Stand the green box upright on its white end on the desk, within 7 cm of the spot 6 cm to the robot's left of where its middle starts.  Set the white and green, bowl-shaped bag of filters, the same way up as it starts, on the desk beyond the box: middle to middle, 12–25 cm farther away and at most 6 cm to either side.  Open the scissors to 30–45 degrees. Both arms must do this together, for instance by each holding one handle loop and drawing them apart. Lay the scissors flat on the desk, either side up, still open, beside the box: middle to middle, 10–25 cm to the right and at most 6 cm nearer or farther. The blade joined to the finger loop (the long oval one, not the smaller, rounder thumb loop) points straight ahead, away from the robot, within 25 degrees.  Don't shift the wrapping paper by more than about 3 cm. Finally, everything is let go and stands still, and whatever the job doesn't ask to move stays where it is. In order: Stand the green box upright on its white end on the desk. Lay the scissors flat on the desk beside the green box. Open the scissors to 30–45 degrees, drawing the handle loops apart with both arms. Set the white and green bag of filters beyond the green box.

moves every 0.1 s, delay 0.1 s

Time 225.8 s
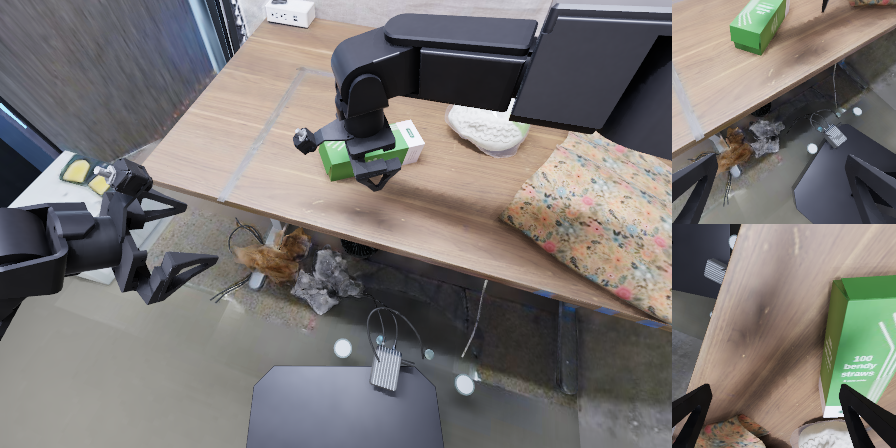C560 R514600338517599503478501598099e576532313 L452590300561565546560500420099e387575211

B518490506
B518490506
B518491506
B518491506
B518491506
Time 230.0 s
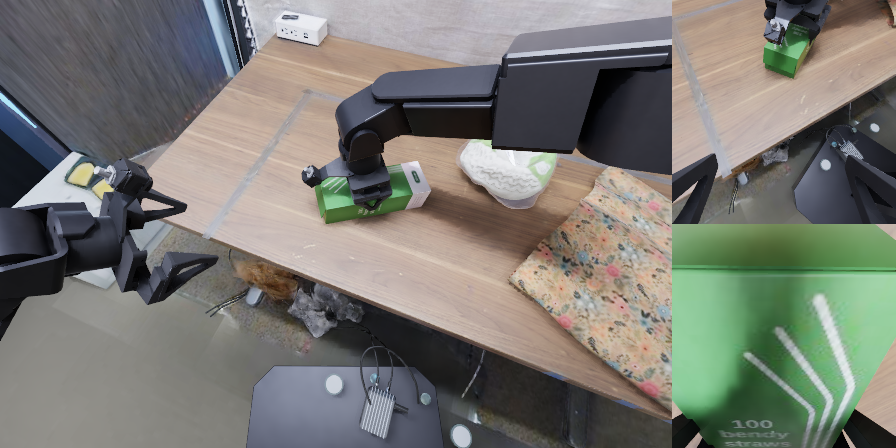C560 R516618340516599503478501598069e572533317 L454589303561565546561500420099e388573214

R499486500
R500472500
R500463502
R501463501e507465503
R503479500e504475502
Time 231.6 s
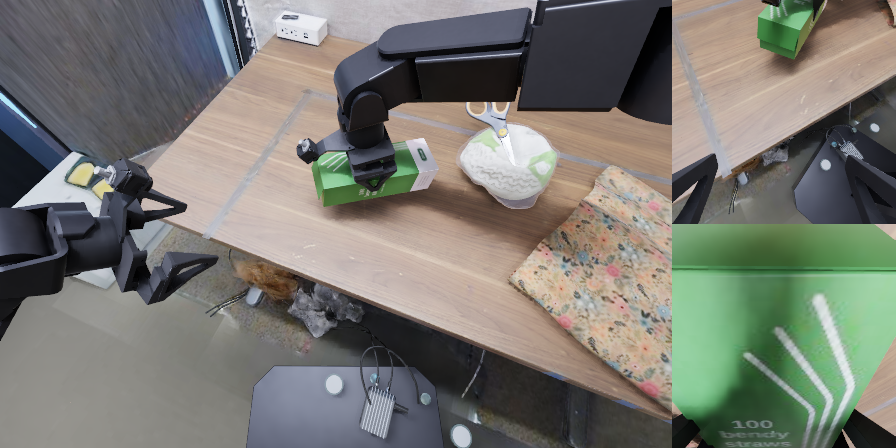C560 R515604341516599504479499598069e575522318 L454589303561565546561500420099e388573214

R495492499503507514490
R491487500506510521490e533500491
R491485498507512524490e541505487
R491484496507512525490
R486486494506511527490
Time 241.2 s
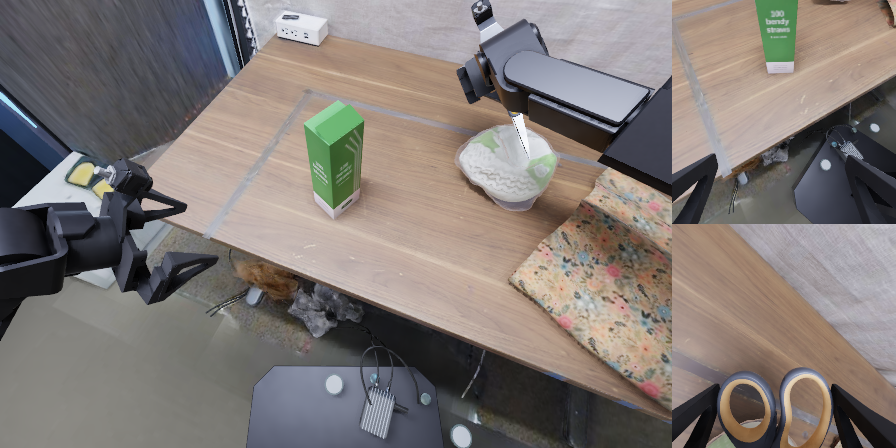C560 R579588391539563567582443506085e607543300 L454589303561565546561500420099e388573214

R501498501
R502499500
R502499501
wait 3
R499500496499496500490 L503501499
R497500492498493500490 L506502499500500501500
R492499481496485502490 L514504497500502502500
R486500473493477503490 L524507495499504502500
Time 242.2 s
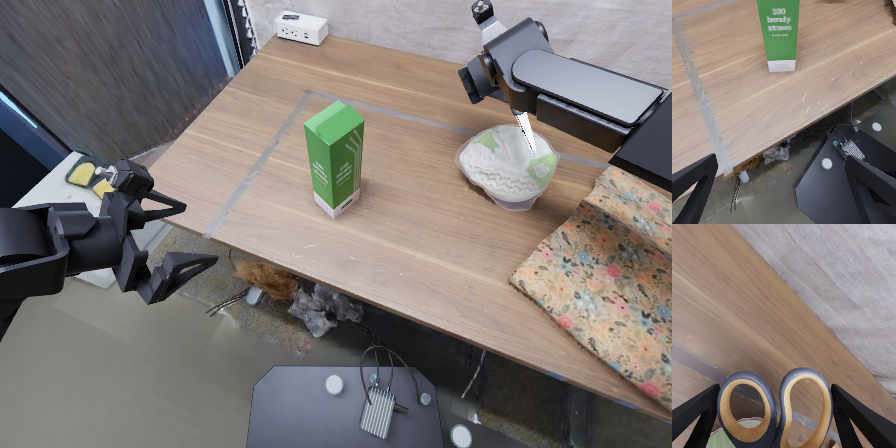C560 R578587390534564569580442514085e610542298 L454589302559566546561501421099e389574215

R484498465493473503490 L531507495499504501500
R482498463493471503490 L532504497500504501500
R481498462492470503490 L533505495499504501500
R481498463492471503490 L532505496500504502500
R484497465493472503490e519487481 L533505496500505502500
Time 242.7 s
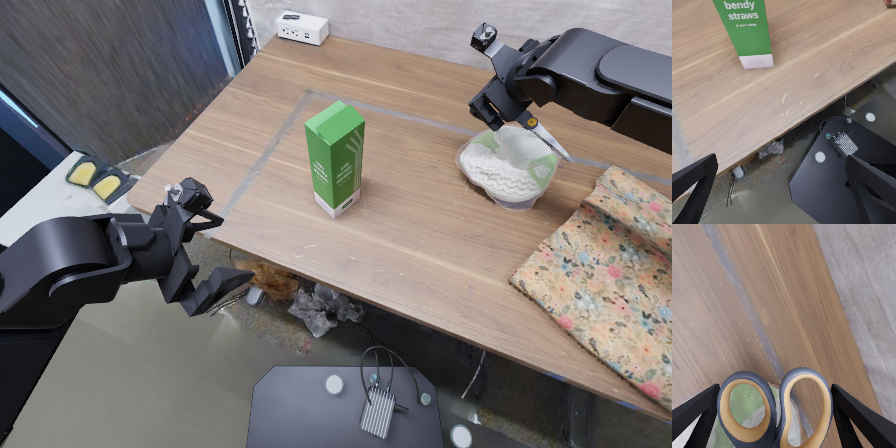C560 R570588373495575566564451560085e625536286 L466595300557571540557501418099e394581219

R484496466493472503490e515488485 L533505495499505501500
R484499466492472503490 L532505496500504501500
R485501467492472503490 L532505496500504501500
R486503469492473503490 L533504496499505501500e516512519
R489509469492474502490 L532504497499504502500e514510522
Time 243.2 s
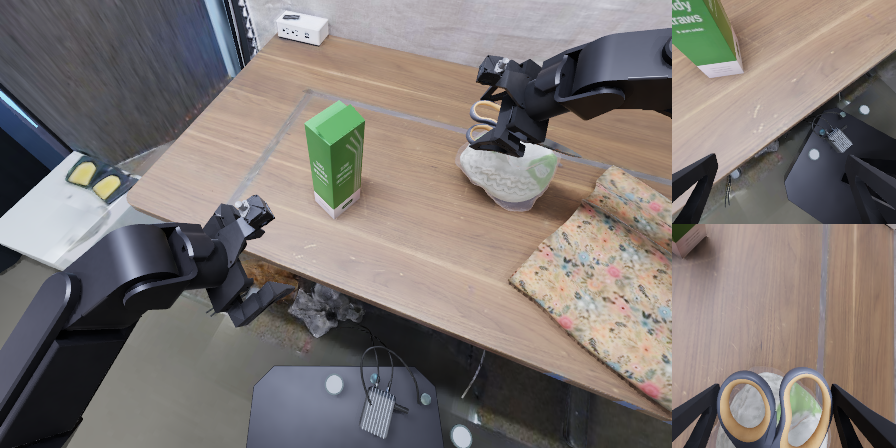C560 R560588354459581542522464591084e631530280 L480600297556575534551501414099e403589225

R491513470494474497490 L530506496499505503500
R490514471496474493490 L533506494499505501500
R484515470496472493490 L532507496499504501500
R478516468496470493490 L531508497498504501500e517509521
R478519467496470493490e483512519 L529508499498503502500e513505523
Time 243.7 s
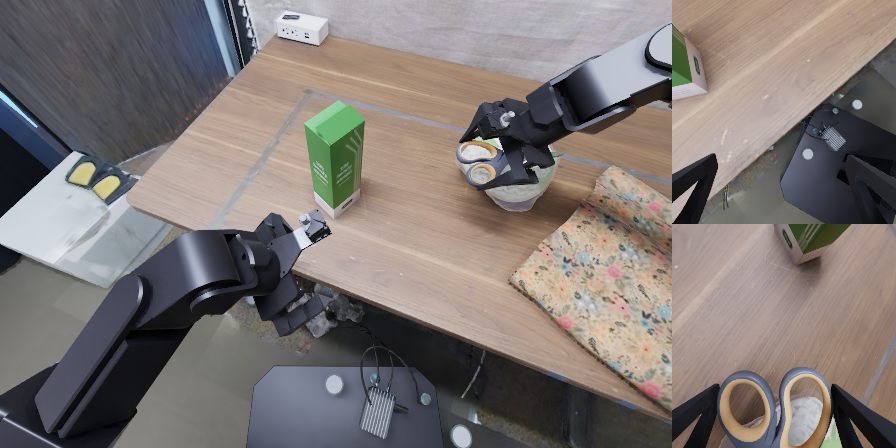C560 R556595336453588510471474592084e629528284 L494603294555579528545501411099e411594233

R478520465496470494490e481513519 L525508498499504504500
R474522463496471495490 L521505498499503501500
R476525459495469493490 L515504500
R476527457494468493490 L506502503e496496514
R476526457494468494490 L504501502e492494516
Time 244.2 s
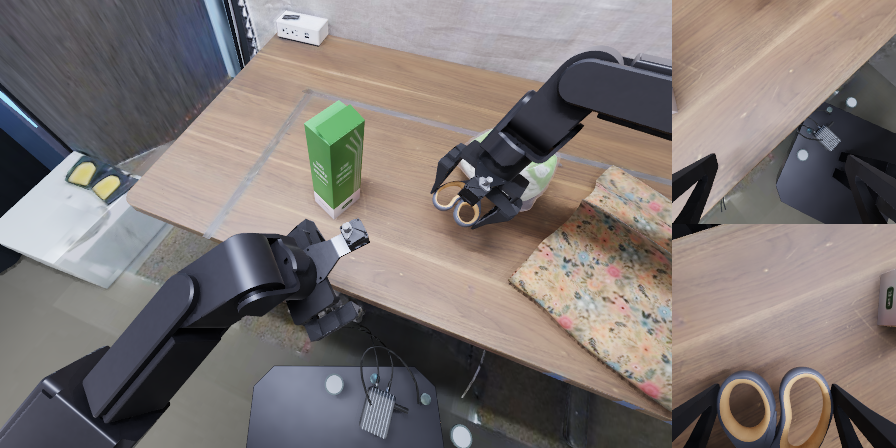C560 R549606321468594484426486566085e619532294 L503606292554581525542499409099e417597239

R478526457494468493490e462493532 L499501502501502502500
R480525459495468492490e455490534 L496502501
R488525472497478494490 L498501501
R491526482497488498490 L498500502e491493511
R500522491498496498490 L498500502e490492513
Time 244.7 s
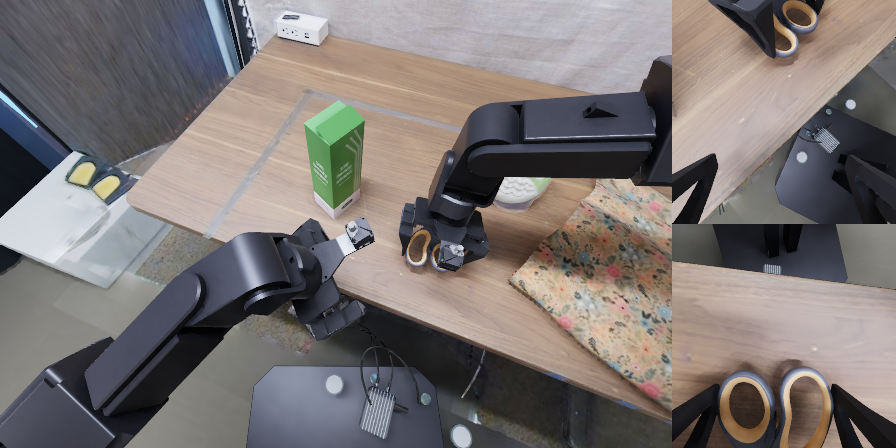C560 R540619305489594469403497526085e603531306 L504606293554581525542500409099e415595242

R501518492498499498490 L498500500
R498511496 L502500499
R499507499 L502501499
R499505498 Le494495507
R499504497 L501500498e495495507
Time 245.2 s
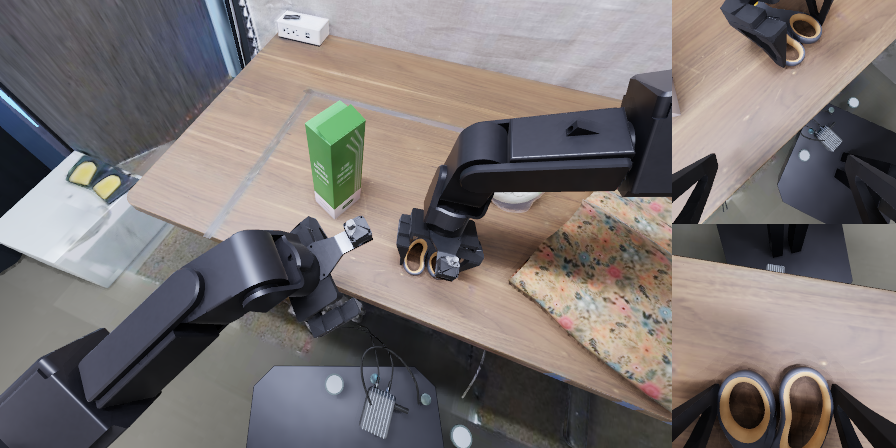C560 R541624304490594467403498524085e601534307 L504606293553581525542500409099e413594245

R499504497 L498500500
R499504497 L498499502
R499504497 L499499502
R499503497 L499499502
R499503497
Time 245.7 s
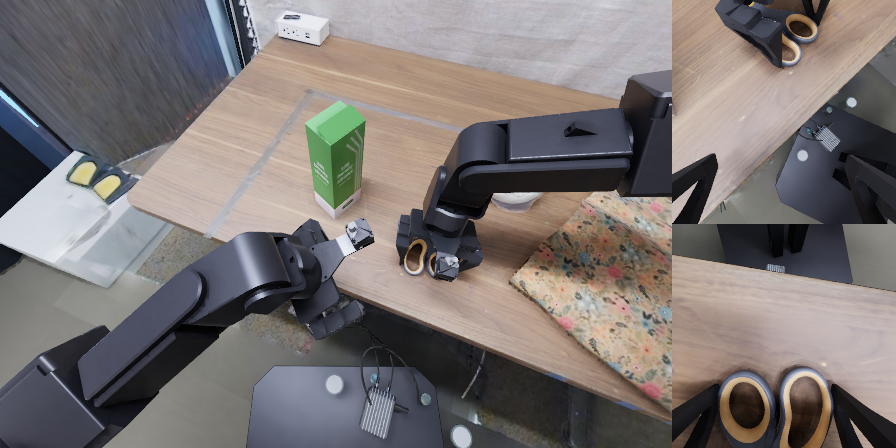C560 R540624304491594467403498524085e601534307 L504607293553581524541500409099e412593246

R500503498
R500503498
R501503498
R501503498
R501503498
R501503498499500499516 L501500499500500500460
R501503498499500499516 L500500499500500500460
R501502498499500500515 L500500500500500500460
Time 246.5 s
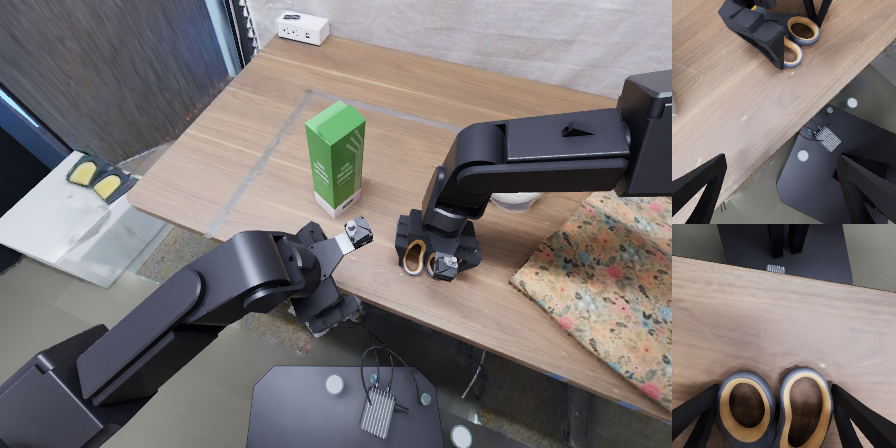C560 R540624304491594467403499523090e600534307 L504607293553581525542500409075e412592246

R503501498499501500505 L500500500500500500463
R504502498 L500500500500500500479
R504502498 L500500500500500500493
R504501497
R504502498
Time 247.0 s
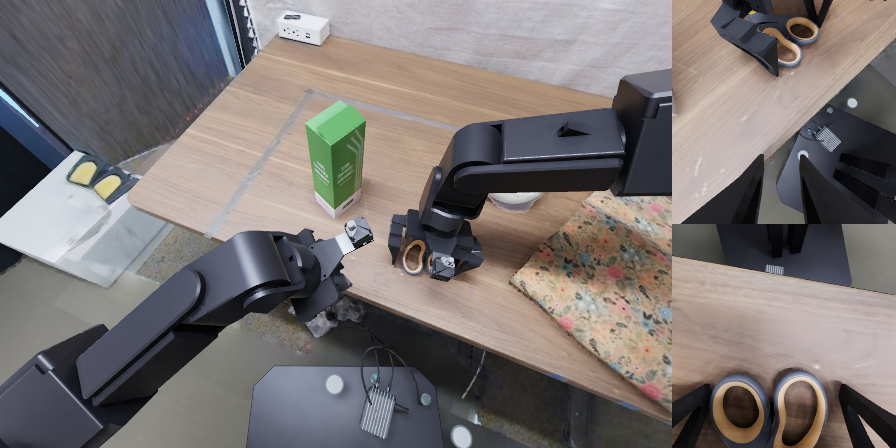C560 R539624304490594467403498523099e600534307 L504606293553581525542500409027e412592246

R504501497
R504491497
R504480497
R505477499499505501500
R505478502500508502500
R509486502499513503460 L511505508500493501500e513505509
R511493498498516504460 L523509516499486502500e532514511
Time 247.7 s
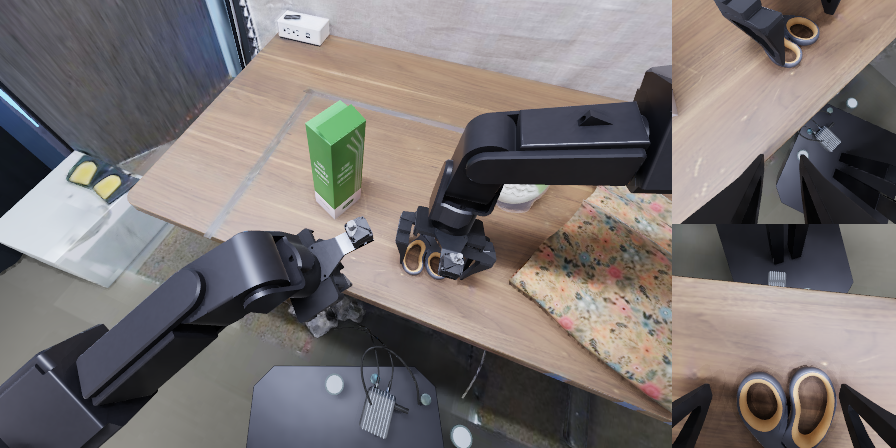C560 R542619302489593465405501531092e604533305 L503607294552581526544501410027e414593247

R514497495496517503460e525500482 L535509517498486501500
R515498495496517503463e523496484 L540510518497485500500
R517498502498516501480 L536513518497485501500
R518497502497517501494 L535514517497485501500
R510497502498511501500 L533514516496485501500
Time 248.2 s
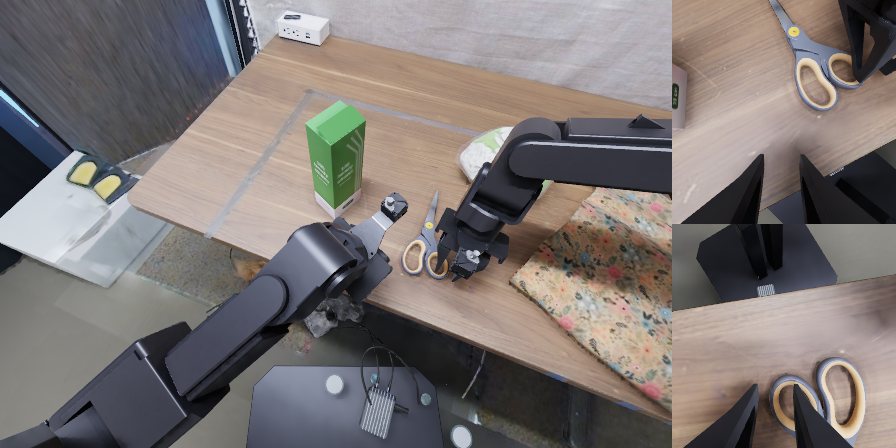C560 R547619299476590464417500555027e614534297 L516611304539583539568502427027e432601250

R504497503500504501500 L531513513496486501500e544506507
R500495504 L524510508497491501500e531503508
R499495504 L520508507499497502500
R499495504 L516507509
R498495504 L517507507499499500500
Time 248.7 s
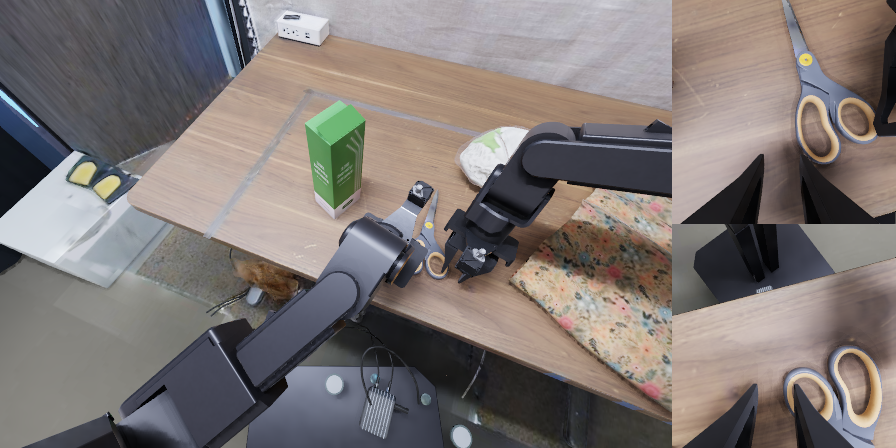C560 R550619299474590464420501560027e617534295 L526615310531585542580501440027e448603253

R499496503 L514505506
R500497501e500492502 L512504505500498500500
R501498501e500492502 L512503505
R504499500 L513503504e507497512
L512503504e506496515
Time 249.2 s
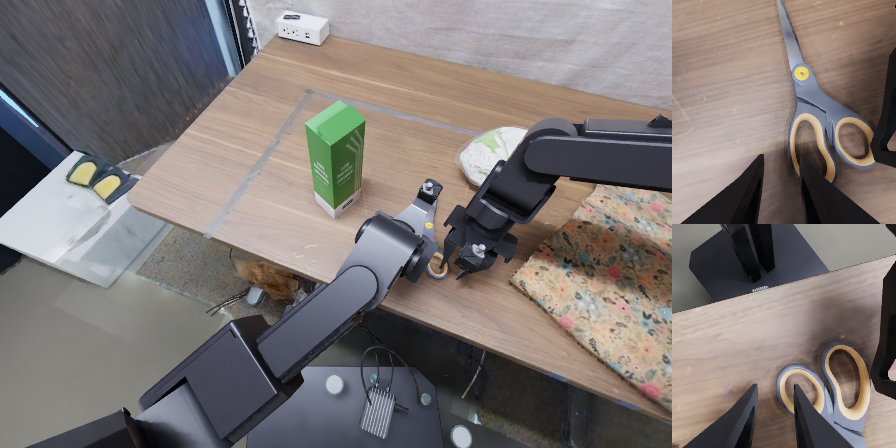C560 R549618300473590465421499561027e617533295 L530618312530586542581500442027e452603254

L510502505500501501500
L506504502
L506503499
L507500499
L507500499
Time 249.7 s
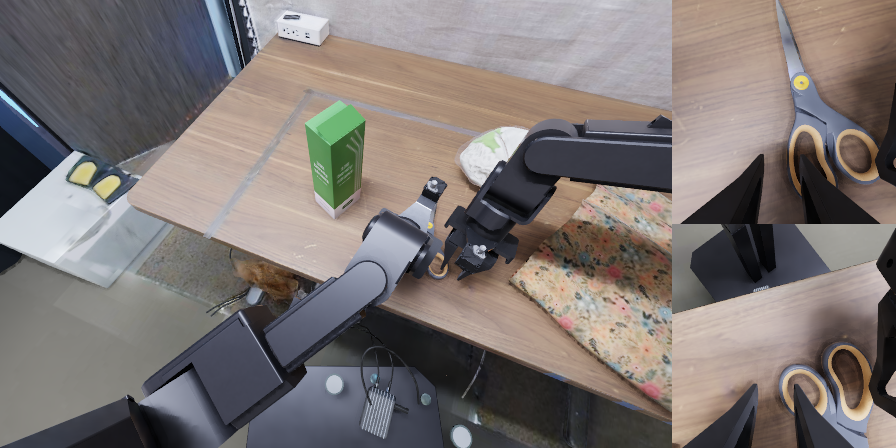C560 R549619300473590465421500561027e617533295 L532618314529586543581501442027e453602258

L507500499
L507499499
L505499499
L502500500
hold
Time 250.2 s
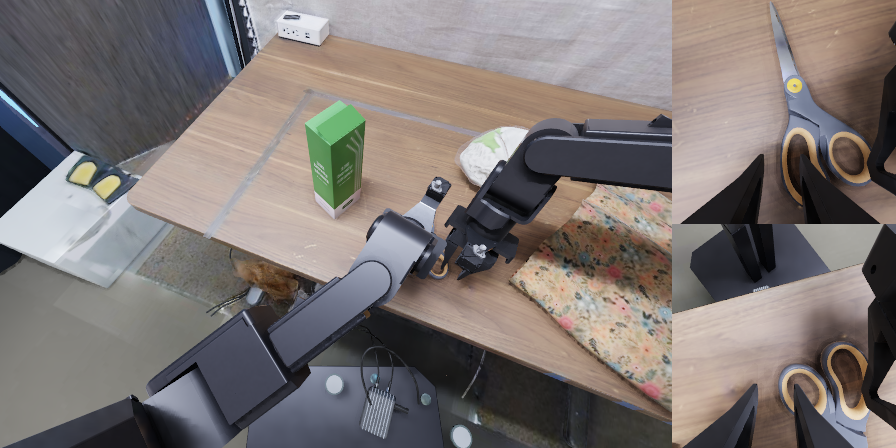C560 R549619300473590465421500561027e617533295 L533618314530586542581501442027e454602258

hold
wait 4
R499504501500502500500 L501503502500501500500
R498508502 L502507504500503500500
R499509502 L500506504
R499510501 L497507503
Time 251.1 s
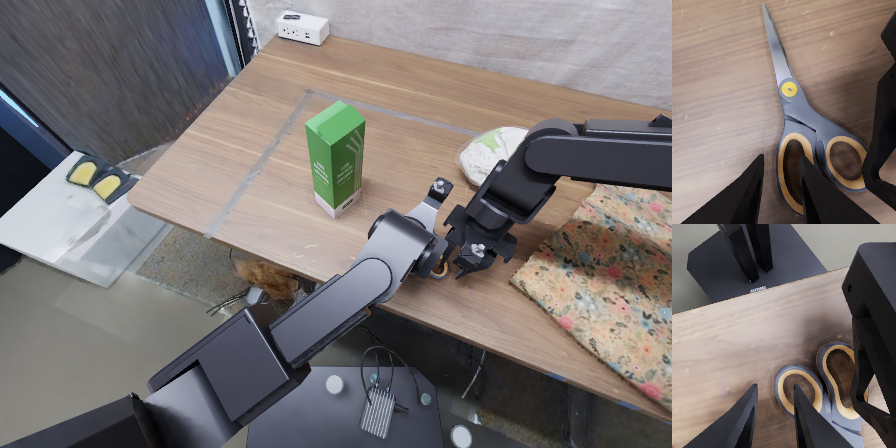C560 R548619300472590466422499562027e617533295 L535619314531586541580500440027e454602259

R500512500 L496509501e493498506
R499512499 L496510500e492497507
R499512499 L494510502
R498513499 L491512502
R499513499 L491513501
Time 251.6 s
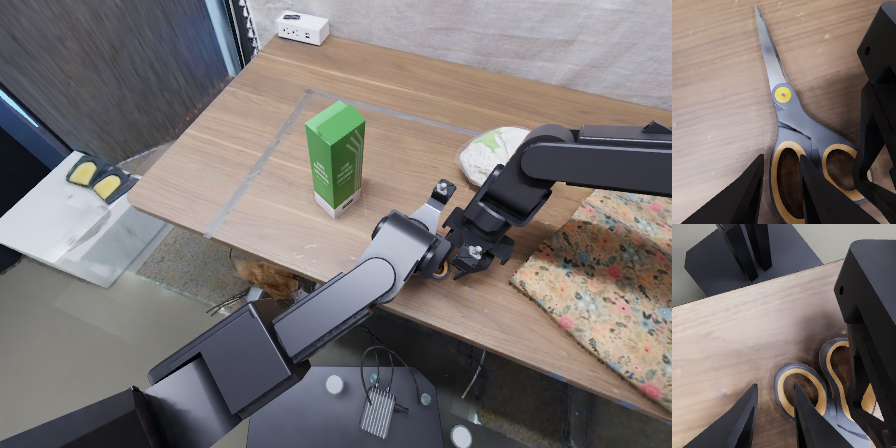C560 R549621301471590467422499563027e617534295 L537621315533585541579499439027e454601261

R499510499 L491511500
R499506500 L491509499
R498505500500500500495 L492507498499500502495
R498505500500500500495 L492507499499500502495
R499505500500500499492 L494505499500500501492
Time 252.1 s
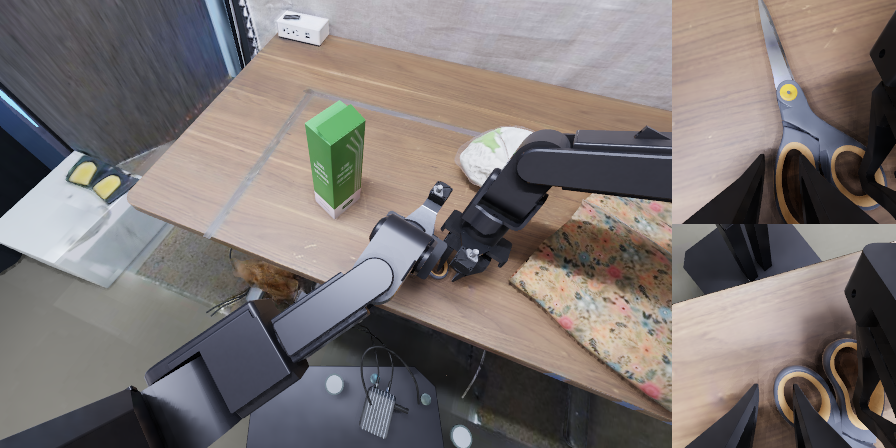C560 R549623301471590466422499563024e616535296 L535623315532585542580500439025e453601261

R499505499499500499492 L497503498500500501492
R498503499499500500492 L498502499500500501492
R499502501500500500493 L500500500500500500492
R500501501500500500495 L499500500500500500494
R500501500500500500495 L499500500500500500495
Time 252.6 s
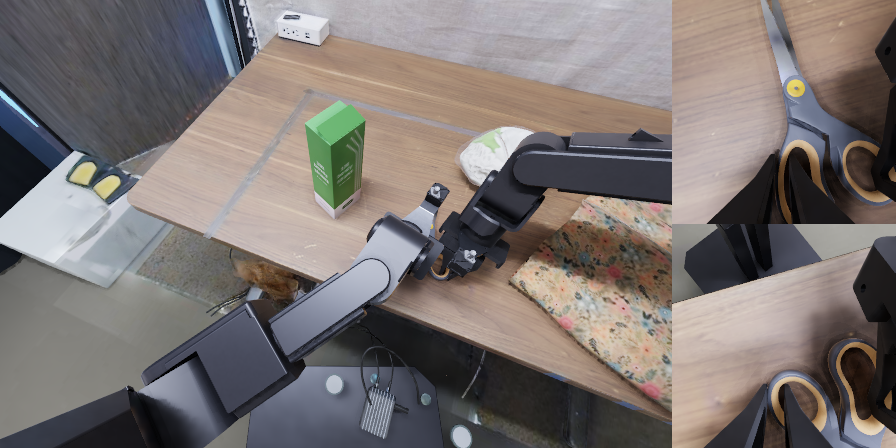C560 R549624300472590466422499563012e616536296 L535624315531585542579501439010e452601261

R500501500500500500495 L499500501500500500495
R500501499500500500495 L499500501500499500495
R501501499500500500506 L499500501500499500506
hold
hold
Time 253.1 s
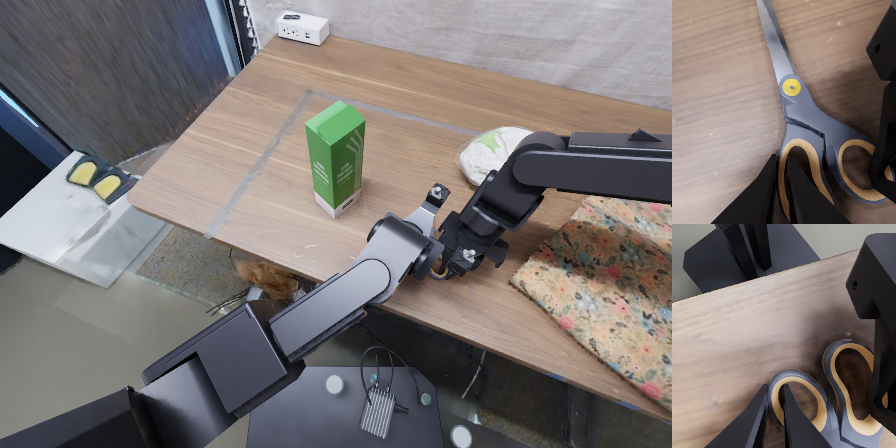C560 R548624301471590466422499563012e615536296 L535624315531585542579501439009e452601261

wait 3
R505499501500494500500 L499499501500503500500
R511498502500488500500 L498498502500505500500
R514497503500485498500 L496500502500506500500
R514499504500485498500 L495500504500506501500
R508499503500491499500 L495500504500503501500
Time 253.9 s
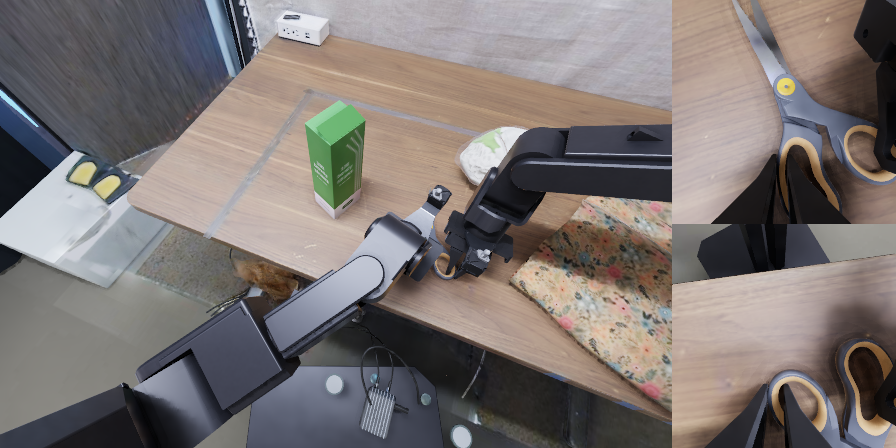C560 R552624301477589461413499549012e614533298 L535624314535585539575500434008e450600262

R507498504501493499500 L495499505501503501500
R509498506501491499500 L496499504501504500500e490494511
R509499505501490498500 L495499505500503500500e489494512
R508499505500491499500 L494499506501503501500
R508498506500492499500 L496499504501504501500
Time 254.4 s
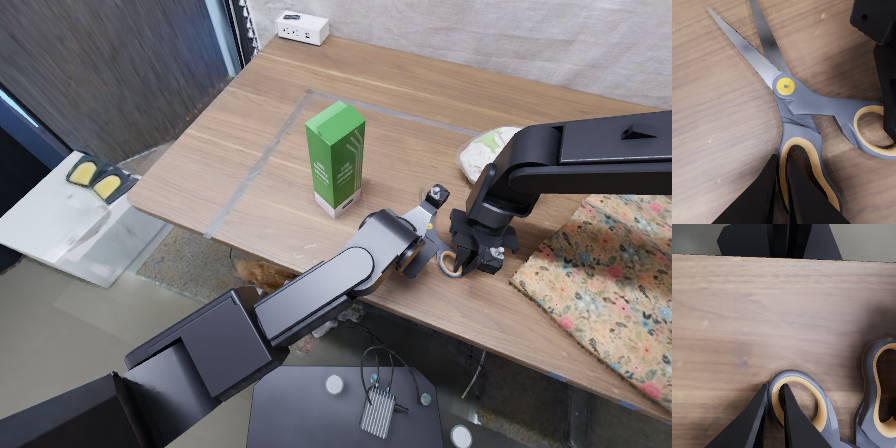C560 R556624302483589458406498534012e611528301 L534624315537585536570500429008e447599265

R508499507501492498500 L496500505501503501500
R507499507501493498500 L496499506501502501500
R505499505501497499500e500500500 L496499505
R503499505e503502498 L497499505
R501499502 L498499504
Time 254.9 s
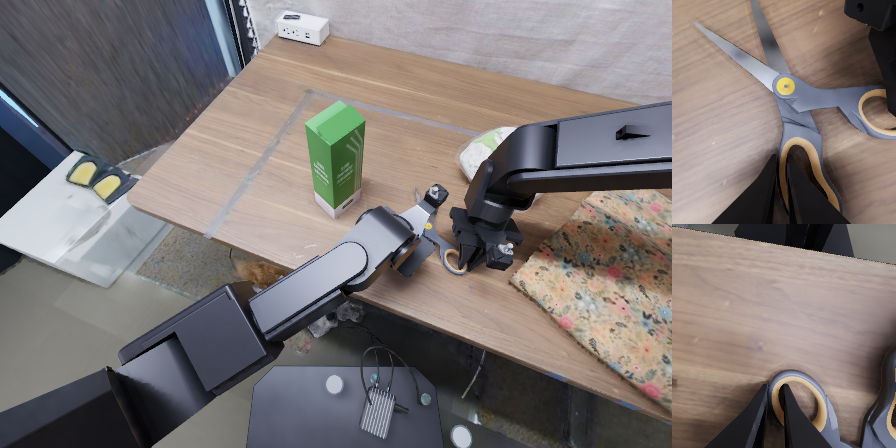C560 R558624304489589457403499523012e609526303 L533624316538586535568500426008e445598266

R502498502 L498499504
R502498502 L498499504
R502498502 L499499503
R502498502 L499499502
R502499501
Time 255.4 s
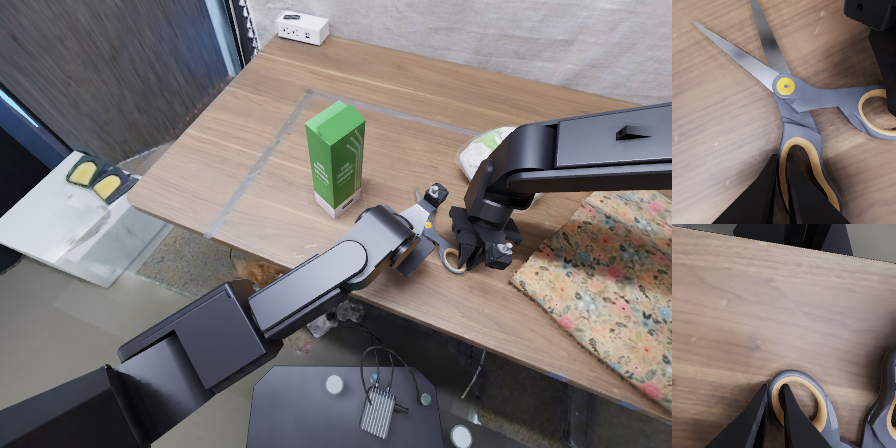C560 R558624304489590457403499523012e609527303 L533623316538585535567501426008e445597267

R502499501
R502499501
R501499501
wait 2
R503500501500498500500 L498501502500503500500
R504500502500496500500 L497501503500505500500
R503500503500497499500 L497500503
R502500502 L498500502
R501501502500499499514 L498502501499500500514
